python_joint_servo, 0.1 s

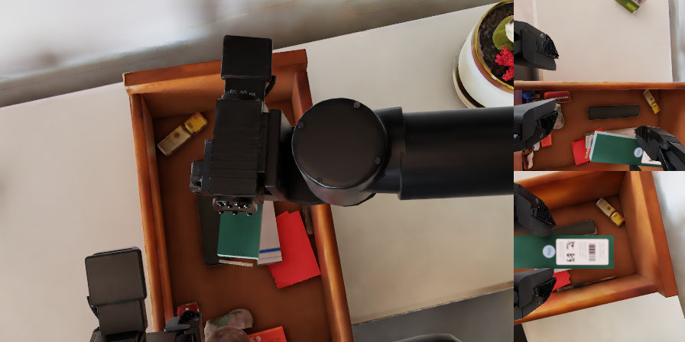R joints -55 -21 88 -97 -136 -6 -82, 361 13 151, 11 -3 -99, -30 -95 0, 45. L joints 5 55 -40 -138 94 33 75, 223 154 167, 34 -3 -94, -9 -100 0, 43. Camera 165 44 976, 25 -6 -97, -23 -97 0
right.servo_j([-0.964, -0.367, 1.528, -1.689, -2.369, -0.103, -1.433])
right.gripper.move(0.045)
left.servo_j([0.093, 0.963, -0.706, -2.415, 1.648, 0.573, 1.301])
left.gripper.move(0.043)

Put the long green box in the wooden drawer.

right.servo_j([-0.931, -0.297, 1.566, -1.577, -2.349, -0.105, -1.380])
right.gripper.move(0.034)
left.gripper.move(0.044)
